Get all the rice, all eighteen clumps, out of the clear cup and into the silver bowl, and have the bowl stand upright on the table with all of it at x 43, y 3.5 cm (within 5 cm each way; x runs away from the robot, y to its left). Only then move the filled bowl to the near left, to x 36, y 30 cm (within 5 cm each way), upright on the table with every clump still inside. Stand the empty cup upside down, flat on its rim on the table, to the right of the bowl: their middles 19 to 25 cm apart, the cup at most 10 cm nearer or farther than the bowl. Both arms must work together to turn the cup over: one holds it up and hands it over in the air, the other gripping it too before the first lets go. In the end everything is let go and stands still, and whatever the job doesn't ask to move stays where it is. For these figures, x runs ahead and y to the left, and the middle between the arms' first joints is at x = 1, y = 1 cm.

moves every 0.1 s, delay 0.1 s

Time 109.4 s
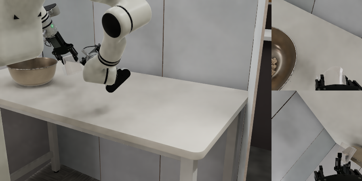C519 R458568547477503597429567481059e494525436 L433586576532584543594478473052e366504574

R502500493 L503519492505504513490
R502500494e495499490 L503518492503504511490e523514484
R502500494e494500490 L502516494502503508490e514514487
R500502493 L501514494501501505490
R500501496 L501510497501501504490
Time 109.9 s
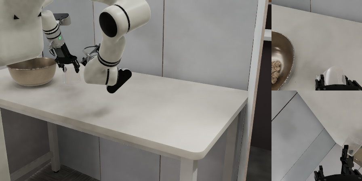C519 R459568544477503597429567481059e493525433 L433595574519586547594497467052e379508568

R500501498 L501508497500501503490
L501507497
L501507498
L501506499500501501490
L501506499e498509495
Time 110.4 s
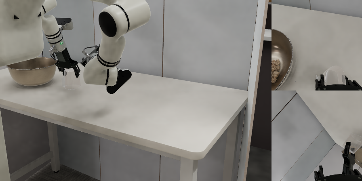C519 R459568543477503597429567480059e492525432 L433598574516587547594500467052e381510566

Re495501495 L501506498e497510495
Re495502495 L500506498
L500503499
hold
hold
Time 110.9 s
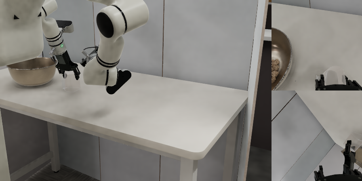C519 R459568543477504597429567480059e491525431 L433600573516587547594501466052e380513565

hold
hold
hold
hold
hold
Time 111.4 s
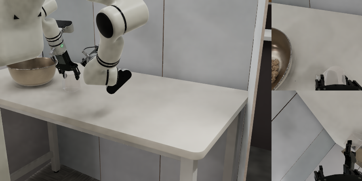C519 R459568543477504597429567480059e491525431 L434600573516587547594501466052e380513565

L501499500500500500514
L501498500500500500508
L500482499500500500507
L498467498
L498453500
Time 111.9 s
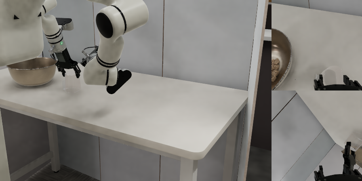C519 R459568543477504597429567480059e491525431 L434591571517587546594500466059e381510566

L497446499
L498466501
L498489503e500500500
L498499501e498505498
hold
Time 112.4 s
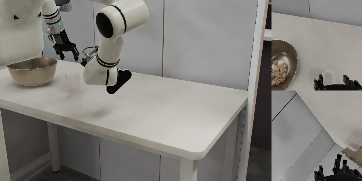C519 R459568543477504597429567480059e491525431 L433580571517587547594500466059e382505569

hold
hold
hold
hold
hold
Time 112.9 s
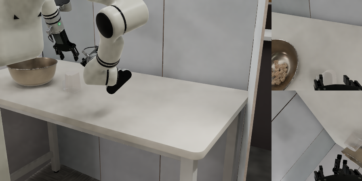C519 R459568543477504597429567480059e491525431 L433580571516587547594501466059e382505568

hold
hold
hold
hold
hold
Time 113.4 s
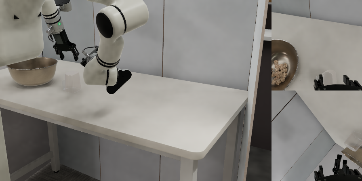C519 R459568543477504597429567480059e491525431 L433580571516587547594501466059e382505568

hold
hold
hold
hold
hold
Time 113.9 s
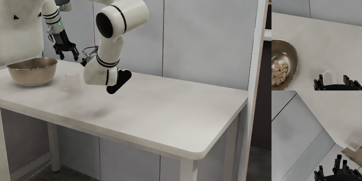C519 R459568543477504597429567480059e491525431 L433580571516587547594501466059e382505568

done
